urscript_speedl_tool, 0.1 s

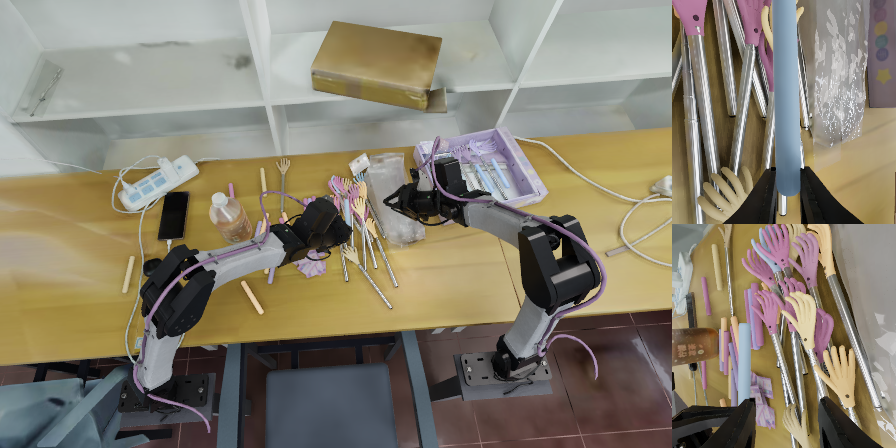R 130 846 510, -72 61 33, 65 76 -1, 31. L 9 877 447, 56 69 46, 75 -66 7, 11. Camera 974, -2 88 47, 100 2 0

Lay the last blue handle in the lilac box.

speedl(in_tool([-0.022, -0.024, 0.020, 0.09, 0.02, 0.06]), a=5) # right
rq_move(164) # right
speedl(in_tool([-0.021, 0.030, 0.011, -0.33, 0.03, -0.12]), a=5) # left
rq_move(255) # left
